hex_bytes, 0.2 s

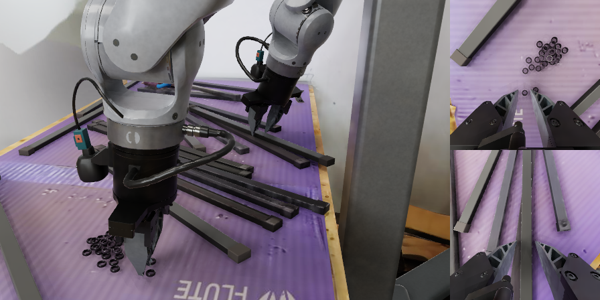R 76 286 858, -23 93 30, 80 0 60, 34. L -86 297 409, -7 100 1, 15 1 99, 22. Camera 314, 0 36 93, 100 0 0

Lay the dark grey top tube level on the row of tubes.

7FC8008057F27F87F1B5F80380B7E87FF80180BB6A
